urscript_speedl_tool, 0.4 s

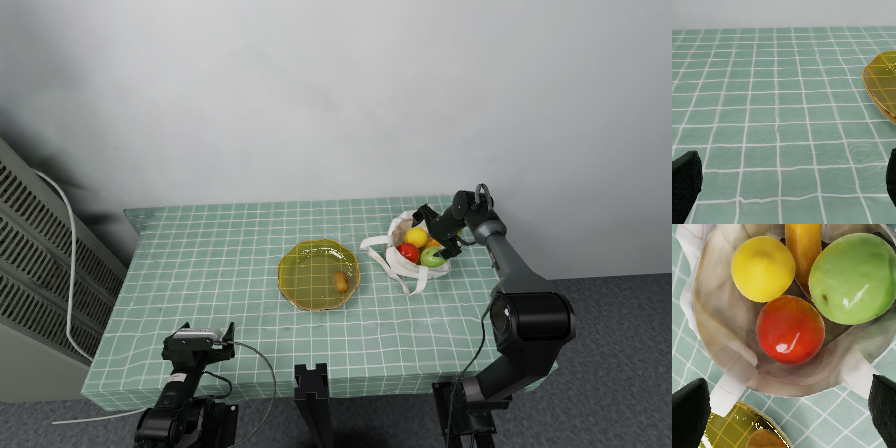R 241 709 511, -17 94 30, 54 35 -77, 87. L -297 746 282, 2 40 92, 100 -3 -1, 100. Camera 889, 0 78 62, 100 0 0

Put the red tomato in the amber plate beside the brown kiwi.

speedl(in_tool([0.026, -0.028, 0.083, -0.19, -0.19, 0.31]), a=5) # right
rq_move(37) # right
speedl(in_tool([0.000, 0.000, 0.000, 0.00, 0.00, 0.00]), a=5) # left
rq_move(0) # left
